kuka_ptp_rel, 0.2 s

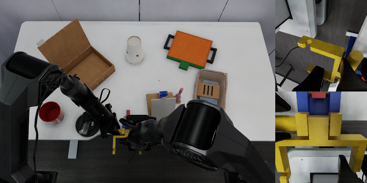R joints 67 133 -60 -4 21 69, 137 0 33, 0 0 -100, 0 -100 0, 26. L joints -21 133 -50 -63 35 -58, 192 93 36, -33 -44 -84, 93 1 -37, 19. Camera 10 -2 857, 39 2 -92, 1 -100 -1

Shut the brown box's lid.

R: PTP_REL {A1 0.06, A2 -0.55, A3 0.41, A4 0.01, A5 0.34, A6 -0.08}
R: GRIP(27.1)
L: PTP_REL {A1 -0.04, A2 -0.23, A3 -0.22, A4 1.44, A5 -0.01, A6 -1.06}
